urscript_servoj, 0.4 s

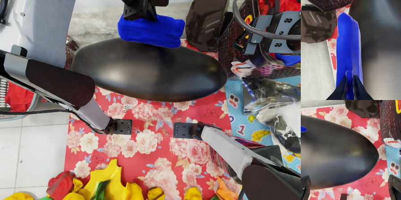R joints -13 77 98 -84 -7 -12, 275 -257 492, 46 1 -89, 2 -100 -1, 98. L joints -14 114 124 -81 33 83, 393 21 448, 14 -60 -79, -95 13 -27, 9. Camera 77 8 738, 13 2 -99, 5 -100 -1
servoj([-0.2228, 1.3460, 1.7139, -1.4681, -0.1141, -0.2107]) # right
rq_move(0) # right
servoj([-0.2517, 1.9929, 2.1710, -1.4107, 0.5771, 1.4427]) # left
rq_move(233) # left

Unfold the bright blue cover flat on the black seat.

servoj([-0.2864, 1.4625, 1.2645, -0.7546, 0.5194, 1.4223]) # left
rq_move(255) # left
